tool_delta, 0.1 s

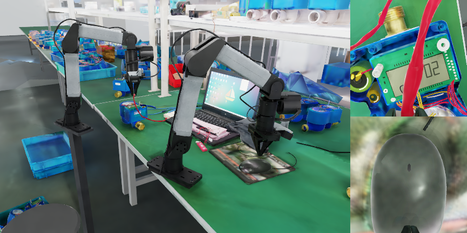R 296 473 849, -2 100 0, 26 1 -97, 0. L -190 378 1232, 5 97 -23, -94 -3 -33, 12. Camera 544, 0 37 93, 100 0 0

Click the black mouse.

R500500500 L501507499501503501488
